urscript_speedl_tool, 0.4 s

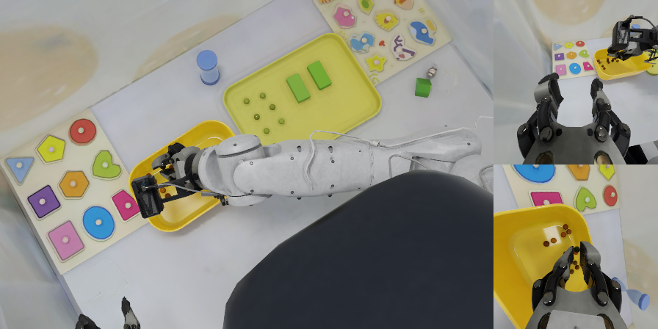R -164 965 179, -67 73 14, -26 -41 87, 11. L -227 839 -84, -36 34 87, 92 0 39, 54. Camera 1025, 0 98 19, 100 0 0

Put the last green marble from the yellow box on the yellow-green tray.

speedl(in_tool([-0.033, 0.021, -0.139, 0.00, 0.01, 0.00]), a=5) # right
rq_move(250) # right
speedl(in_tool([0.000, 0.000, 0.000, 0.00, 0.00, 0.00]), a=5) # left
rq_move(139) # left
